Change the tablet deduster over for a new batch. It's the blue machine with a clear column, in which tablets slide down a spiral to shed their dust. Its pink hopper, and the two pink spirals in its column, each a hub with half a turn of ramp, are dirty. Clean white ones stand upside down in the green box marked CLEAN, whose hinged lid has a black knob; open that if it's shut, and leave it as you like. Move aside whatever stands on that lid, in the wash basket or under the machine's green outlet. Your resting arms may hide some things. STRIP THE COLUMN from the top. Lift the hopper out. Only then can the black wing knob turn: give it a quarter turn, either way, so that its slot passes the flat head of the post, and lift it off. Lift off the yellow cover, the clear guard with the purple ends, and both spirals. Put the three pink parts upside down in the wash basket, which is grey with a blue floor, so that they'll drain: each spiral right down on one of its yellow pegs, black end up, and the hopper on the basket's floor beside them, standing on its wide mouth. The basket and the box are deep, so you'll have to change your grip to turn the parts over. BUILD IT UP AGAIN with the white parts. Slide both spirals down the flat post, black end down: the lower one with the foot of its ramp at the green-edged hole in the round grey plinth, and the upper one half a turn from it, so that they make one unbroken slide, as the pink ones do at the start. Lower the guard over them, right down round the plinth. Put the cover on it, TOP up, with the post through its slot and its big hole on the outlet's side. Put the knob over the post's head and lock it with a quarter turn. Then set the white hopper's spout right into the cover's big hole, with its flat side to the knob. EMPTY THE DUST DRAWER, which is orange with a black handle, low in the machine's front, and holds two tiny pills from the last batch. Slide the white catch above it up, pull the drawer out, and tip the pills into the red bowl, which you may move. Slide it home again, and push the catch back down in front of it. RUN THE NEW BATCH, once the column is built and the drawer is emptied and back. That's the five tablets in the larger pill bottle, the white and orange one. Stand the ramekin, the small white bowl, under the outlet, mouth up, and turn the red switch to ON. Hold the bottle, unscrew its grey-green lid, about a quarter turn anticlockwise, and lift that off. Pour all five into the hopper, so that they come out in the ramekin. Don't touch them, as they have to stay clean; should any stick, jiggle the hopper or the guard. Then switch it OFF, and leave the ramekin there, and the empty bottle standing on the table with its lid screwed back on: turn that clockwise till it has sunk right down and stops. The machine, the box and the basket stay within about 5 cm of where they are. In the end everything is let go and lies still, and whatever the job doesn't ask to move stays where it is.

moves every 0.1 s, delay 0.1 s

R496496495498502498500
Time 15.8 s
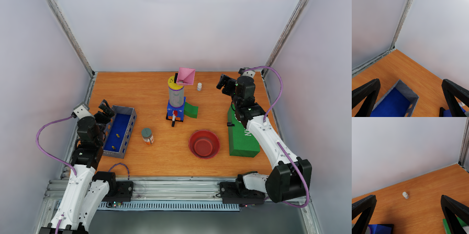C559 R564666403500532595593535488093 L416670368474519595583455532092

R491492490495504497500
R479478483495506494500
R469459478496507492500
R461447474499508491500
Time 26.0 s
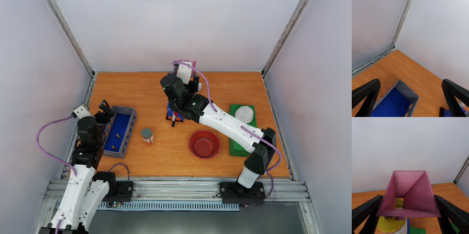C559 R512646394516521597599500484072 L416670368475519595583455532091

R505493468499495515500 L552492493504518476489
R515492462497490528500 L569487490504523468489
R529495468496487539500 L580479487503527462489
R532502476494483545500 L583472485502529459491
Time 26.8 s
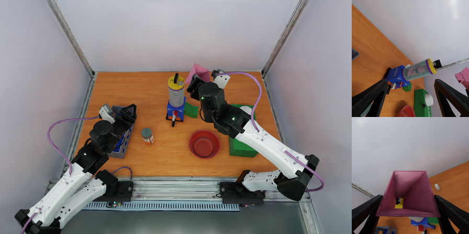C559 R528642380488524596583556496072 L458667362534520592553415499070

R487521483491473549500 L585458483487532460500
R484518481491472550500 L585455482486532461500
R477516479491470549500 L571458485487527468500
R472515477492469549500 L558463488490522474500
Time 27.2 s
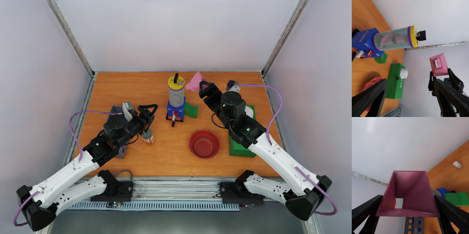C559 R531650376463521591550587500072 L484664359564521574525403505070

R464520474491467546500 L534465490496514481500
R459522471491466544500 L518465493500509486500
R460523474491470536500 L508469494503505490500
R465522477492474528500 L505471496504503492500
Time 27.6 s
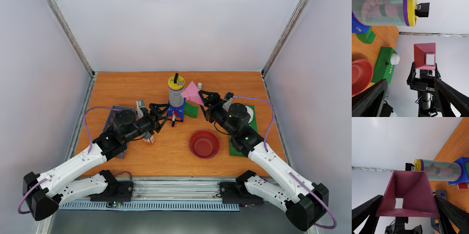C559 R525660371438510578511599495072 L494663357575519563514402513070

R475509484497482518500 L503474497504502493500
R483501488500487511500 L503475498504502494500
R489496491502491507500 L503478498504502494500
R493498492502493504500 L502484498503502496500
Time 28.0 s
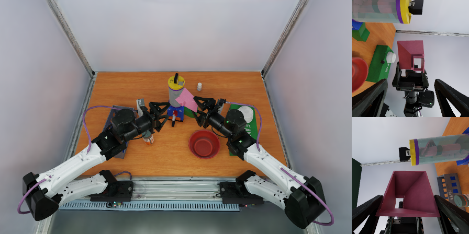C559 R520665368428504569495599489072 L495660357576516562511401512070

R493502493502494502500 L501494499
R494506493501494500500
R494506495501495500500
R496505497500497499500
